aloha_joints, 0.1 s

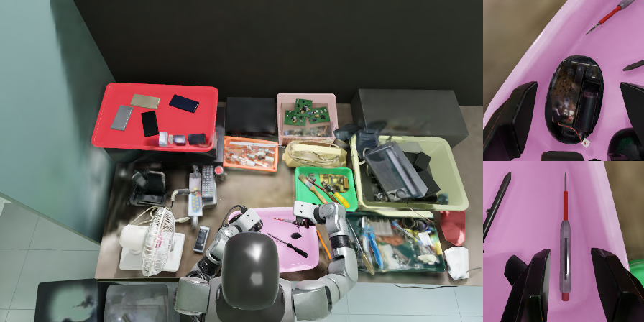R joints -38 -42 15 26 -6 1 78, 283 -163 47, 8 58 -81, 99 -13 0, 30. L joints -23 11 -29 -28 9 75 -26, 252 -8 47, 45 -51 -73, -75 -66 0, 68. Camera -29 35 1148, 43 0 -90, 5 -100 2
[-0.397, 0.185, -0.508, -0.489, 0.158, 1.314, -0.453, 0.83, -0.666, -0.727, 0.270, 0.449, -0.097, 0.013, 1.360, 0.37]

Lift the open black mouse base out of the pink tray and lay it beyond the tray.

[-0.461, 0.157, -0.541, -0.339, 0.162, 1.334, -0.438, 0.82, -0.680, -0.677, 0.323, 0.505, -0.159, 0.006, 1.300, 0.36]
